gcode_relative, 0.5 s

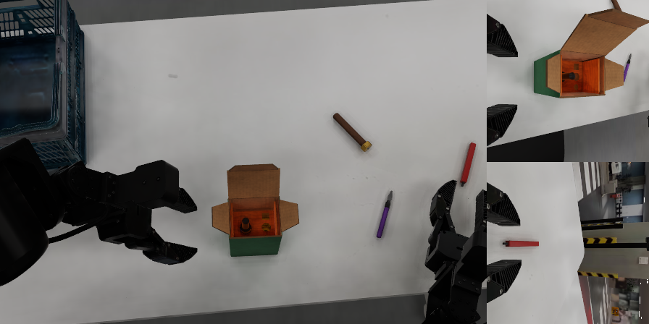R 411 -393 41, 86 -44 -27, -46 -89 -1, 42. L 384 80 98, -3 -57 -82, -100 7 -1, 60. Camera 146 19 905, 39 -4 -92, -11 -99 0

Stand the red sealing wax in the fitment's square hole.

T1 G91 G1 X22.2 Y-11.8 Z-19.6 A-0.3 B-0.1 C0.2 S27.6
T2 G91 G1 X0.5 Y0.4 Z0.0 A0.0 B0.0 C0.0 S59.9
